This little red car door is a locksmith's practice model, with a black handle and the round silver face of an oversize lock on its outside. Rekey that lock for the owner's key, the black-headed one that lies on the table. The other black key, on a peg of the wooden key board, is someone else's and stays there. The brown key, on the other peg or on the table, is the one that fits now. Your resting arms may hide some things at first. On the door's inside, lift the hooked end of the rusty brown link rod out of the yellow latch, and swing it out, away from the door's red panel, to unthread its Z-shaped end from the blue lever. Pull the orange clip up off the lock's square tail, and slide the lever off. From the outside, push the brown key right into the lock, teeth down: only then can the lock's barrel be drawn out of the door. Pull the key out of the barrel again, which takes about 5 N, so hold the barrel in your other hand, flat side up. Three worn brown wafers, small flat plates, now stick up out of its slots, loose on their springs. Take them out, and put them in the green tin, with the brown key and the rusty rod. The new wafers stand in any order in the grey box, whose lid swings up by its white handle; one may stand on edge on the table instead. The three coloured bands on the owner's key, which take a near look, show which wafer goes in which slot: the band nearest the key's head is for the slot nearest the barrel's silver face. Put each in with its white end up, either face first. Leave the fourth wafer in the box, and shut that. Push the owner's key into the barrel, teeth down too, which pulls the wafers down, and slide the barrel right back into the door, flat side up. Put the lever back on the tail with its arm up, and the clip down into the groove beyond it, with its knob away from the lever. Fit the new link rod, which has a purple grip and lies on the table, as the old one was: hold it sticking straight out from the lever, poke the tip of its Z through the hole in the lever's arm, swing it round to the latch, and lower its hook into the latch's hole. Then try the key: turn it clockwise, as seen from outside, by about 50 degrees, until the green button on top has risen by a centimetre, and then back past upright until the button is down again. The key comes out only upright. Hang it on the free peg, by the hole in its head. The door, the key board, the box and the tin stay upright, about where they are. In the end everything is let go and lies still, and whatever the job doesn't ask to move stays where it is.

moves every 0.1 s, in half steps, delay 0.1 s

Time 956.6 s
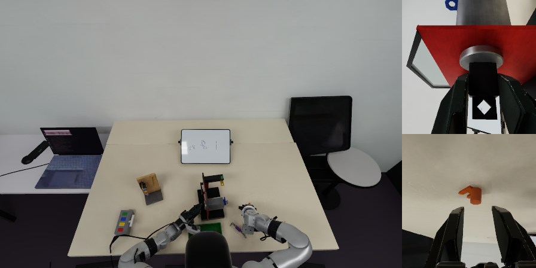C549 R554743344516583553402508517029e577683290 L498727341574499567501600500026e433709282

R511520521
R509516517
R509514515
R507514513
R505508508
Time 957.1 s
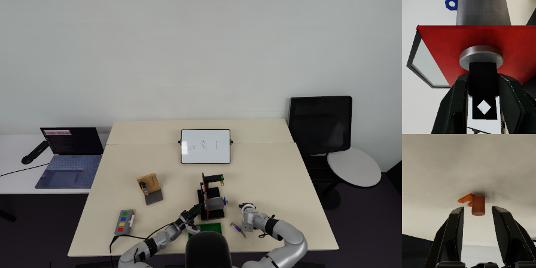C549 R555748347517583553402508519029e575686293 L498727341574499567501600500026e433709282

R504502506
R502498504
hold
hold
hold
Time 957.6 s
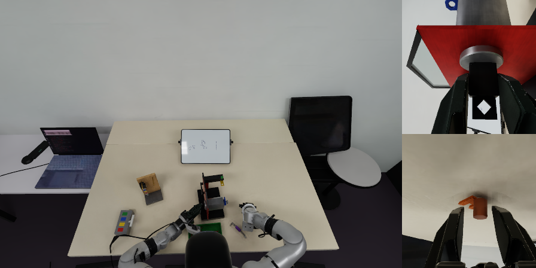C549 R556749348518583553402508519029e575686293 L498727341574499567501600500026e433709282

R500498502502500500472
R500498502502500500472
R500498502502500500485
R500500500500500500487
R500500500500500500487
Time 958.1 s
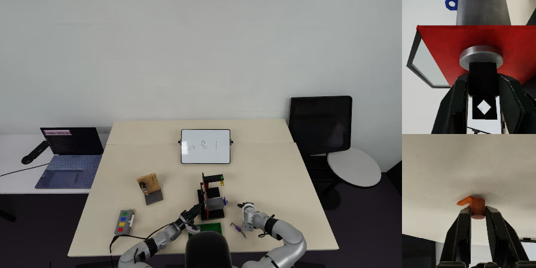C549 R556748348518583553402508520014e575686293 L498727341574499567501600500026e433709282

R500500500500500500487
R500474500500500502490
R500448500498500504490
R490434495488506529490
R480438493478512555490
R473444490469516576490
R468442494466518584490
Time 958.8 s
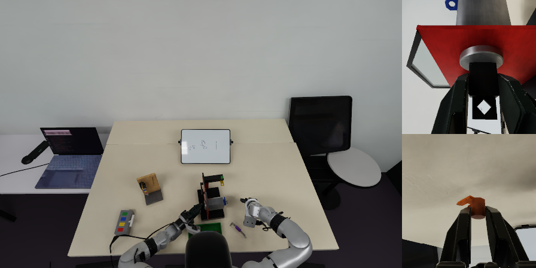C549 R555738348505588547403492524014e576680291 L498727341574499567501600500026e433709282

R464440494466518590490
R462438495468518592490
R456438497470518592490
R454434499472518592490
R456440497470520592490
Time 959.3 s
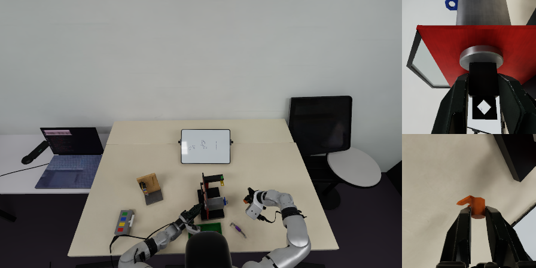C549 R549727347455585527428448545014e575680292 L498727341574499567501600500026e433709282

R456442497470522592490
R456444501474522588490
R458444505478522585490
R458456505484516565490
R458466505489512549490
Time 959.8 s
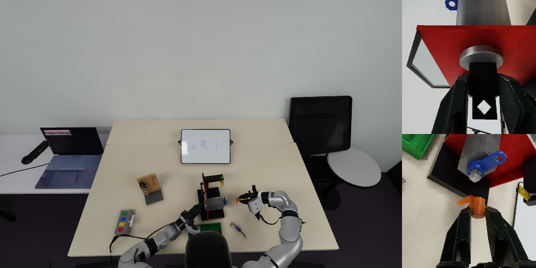C549 R539720345416551520475431568014e573688296 L498727341574499567501600500026e433709282

R454478501496508528490
R454490499499506516490
R470500496e509498491
R486500499e504506494
R500488506
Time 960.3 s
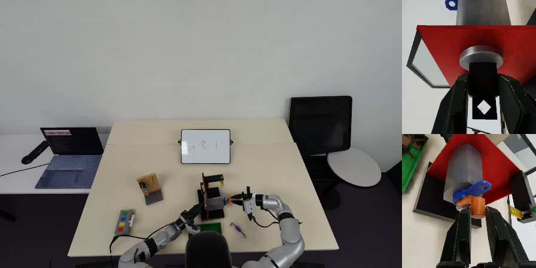C549 R531718344410538521488432572014e574688294 L498727341574499567501600500026e433709282

R500488506
R500490504
R500490504
R500492502
R502494502
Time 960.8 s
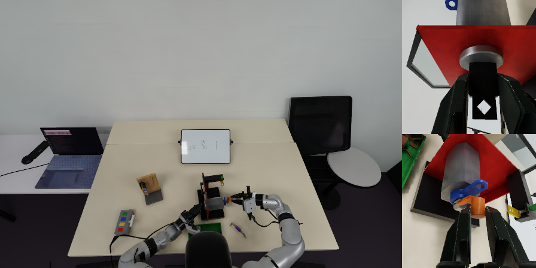C549 R531718345410537522489431572014e575689294 L498727341574499567501600500026e433709282

R502496502
hold
hold
hold
R496500500502502498490
R494502500504504496490
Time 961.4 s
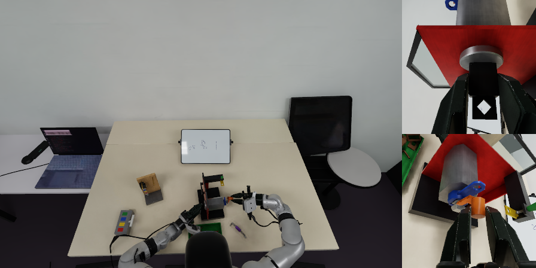C549 R531717345410536523491431571014e575689293 L498727341574499567501600500026e433709282

R490508497502502494490
R488510497
R492508499
R498506500
R500504500
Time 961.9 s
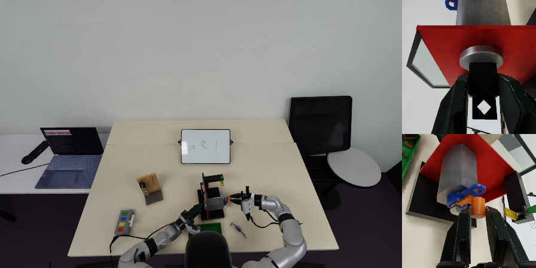C549 R529717345410537525491429570014e575688293 L498727341574499567501600500026e433709282

R498504498
R498504498
R498504500
hold
hold
R498504498
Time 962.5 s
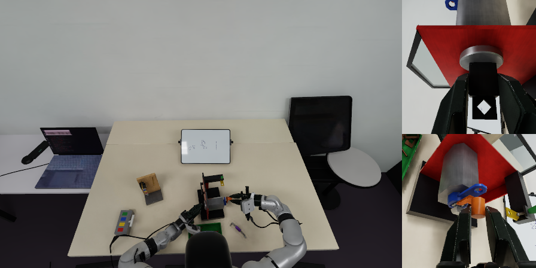C549 R529718345411537525490430570014e575688293 L498727341574499567501600500026e433709282

R498506498
R498508500
R500510498
R500510500
R502510500
R502514500
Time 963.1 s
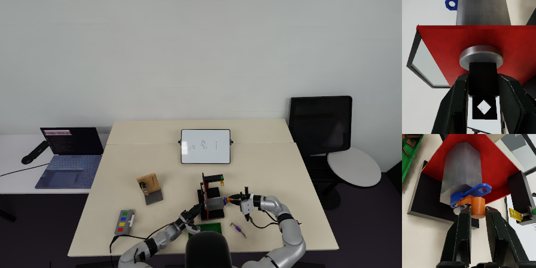C549 R529719345411537524490430570014e575689293 L498727341574499567501600500026e433709282

R502518498
R502516498
R502516500
R502516500
R502516500
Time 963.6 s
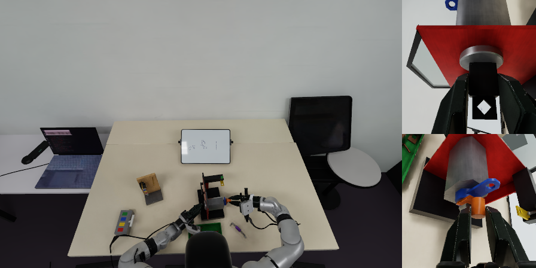C549 R529722345410537524490430570014e574690294 L498727341574499567501600500026e433709282

R502510498
R502510498
R502510498
R502510500
R502510500
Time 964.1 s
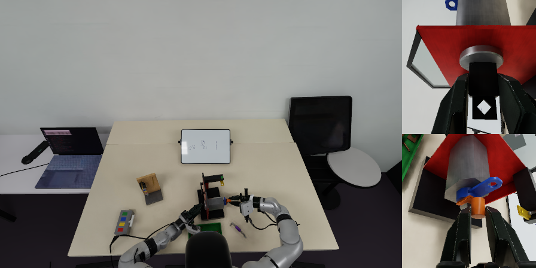C549 R529722345410536525490429569014e574691294 L498727341574499567501600500026e433709282

R502510498
R500508498
R500508498
R502510500
R502508500498500498514
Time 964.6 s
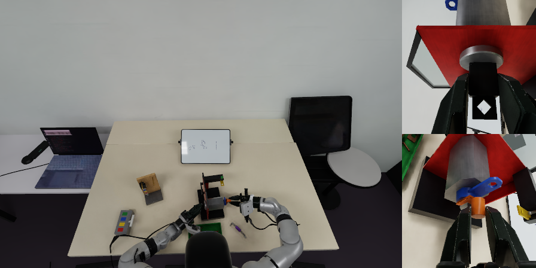C549 R529722345410536525490428569014e574691294 L498727341574499567501600501026e433709282

R502510500498500498513
R502508498498500498511
hold
R502496500
R502496502
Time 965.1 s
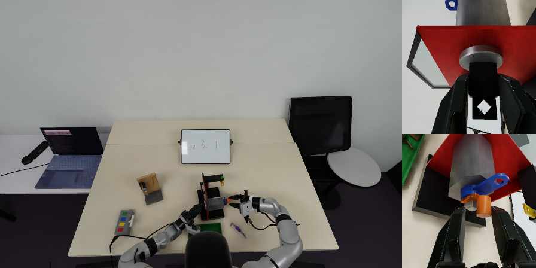C549 R529724345411538524489430570026e574692294 L498727341574499567501600501026e433709282

hold
R522496503
R542492505
R553488510500502500500
R551486509
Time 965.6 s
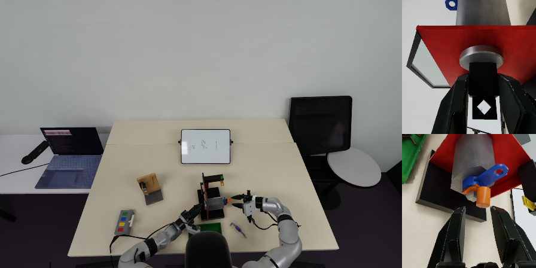C549 R533724345411539524488430571026e573693294 L498727341574499567501600501026e433709282

R532490508
R516492505
R504496502
hold
hold
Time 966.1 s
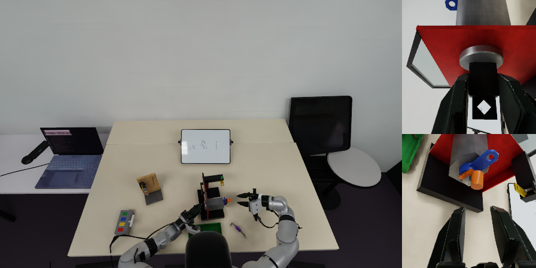C549 R538723346411539524489430571026e572695295 L498727341574499567501600501026e433709282

hold
hold
hold
R504502474509484483500
R509502449520470465500
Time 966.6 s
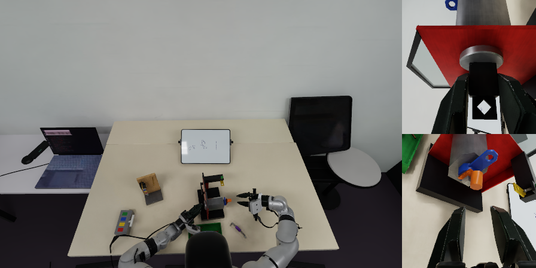C549 R538722346411539524488429570026e573694295 L498727341574499567501600501026e433709282

R512514435536458444500
R508528436544456435500
R506538444551454431500
R505536458557456430500
R504534468561452434500
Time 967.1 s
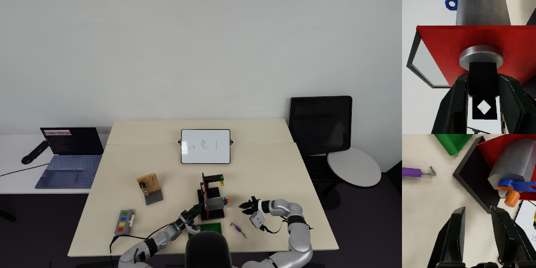C549 R541726334427566517444428540026e578685288 L498727341574499567501600501026e433709282

R504530474562450436500
R501530478560442440500
R499530478558438440500
R498530476552432443500
R502532474548430445500
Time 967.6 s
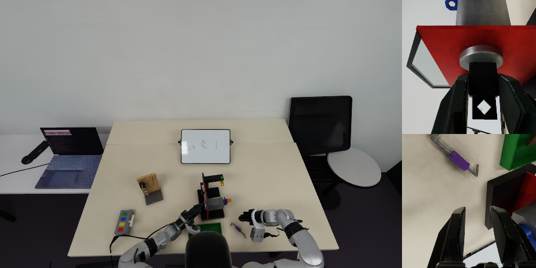C549 R542734327453585523412455485026e581679280 L498727341574499567501600501026e433709282

R502530474539426451500
R502530472535424452500
R503526478525436460500
R503522480518446467500
R505514488509468481500
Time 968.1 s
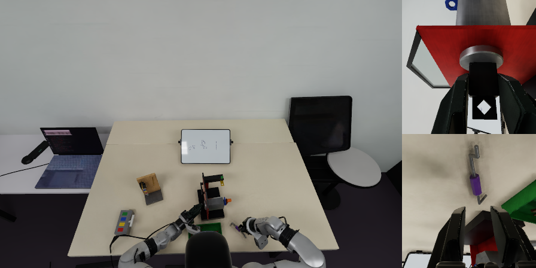C549 R542740320469591525424492436026e581678278 L498727341574499567501600501026e433709282

R504508494507484490500
R502504498502494496500
hold
hold
hold
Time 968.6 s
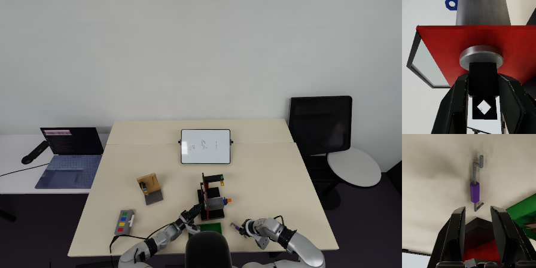C549 R542741319471593525430498428026e581678279 L498727341574499567501600501026e433709282

hold
hold
hold
R496516506
R489532509498500502500
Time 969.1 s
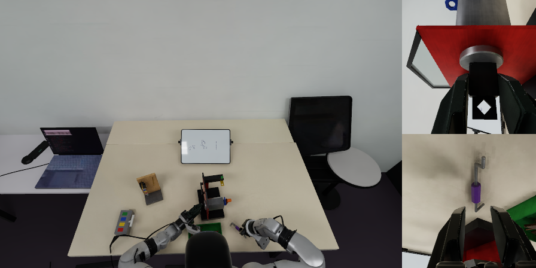C549 R542741319472593525431498427026e581679279 L498727341574499567501600501026e433709282

R489538511
R497532514
R499524512
R499520510
R499518508
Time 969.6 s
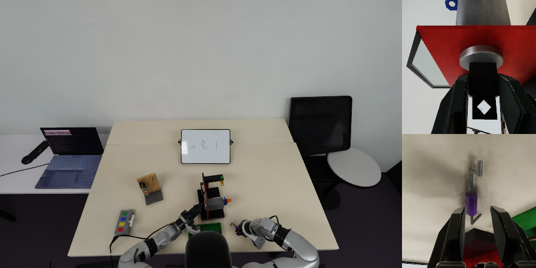C549 R539748320470593523432496427026e581685283 L498727341574499567501600501026e433709282

R497516508
R500510506
R502504504
hold
hold
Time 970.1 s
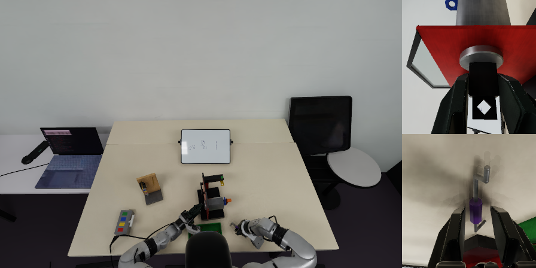C549 R539751322471593523431497427026e580687284 L498727341574499567501600501026e433709282

hold
R500500502500500500474 L500500500498500498514
R500500500500500500474 L500500500498500500513
R500500500500500500487 L502500500500500500511
R500500500500500500490 L496504500
R500500500498500500490 L496504500
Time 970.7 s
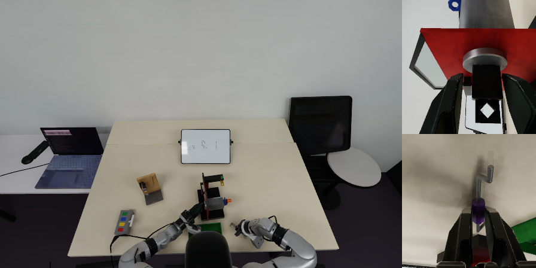C549 R539751322471593524431497428011e580686284 L498726341575498566502600501037e433708282

R500500500500500500490 L496504500
R500474500 L481504485
R500448500 L464504468
R478420493493502522490 L467494452506510500496
R455410485487502543490 L486482445514520501500
R427410477482504561490 L514466439529540510485
